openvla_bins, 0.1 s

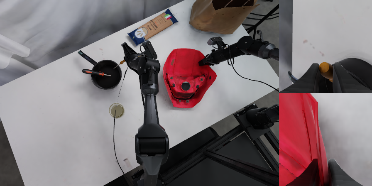R 322 -155 872, -53 17 83, 79 -25 55, 7. L -50 -156 773, -38 -30 88, 47 75 46, 13. Camera 896, 0 -19 -98

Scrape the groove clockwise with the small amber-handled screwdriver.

128 128 128 128 128 128 0 121 131 136 127 128 129 0
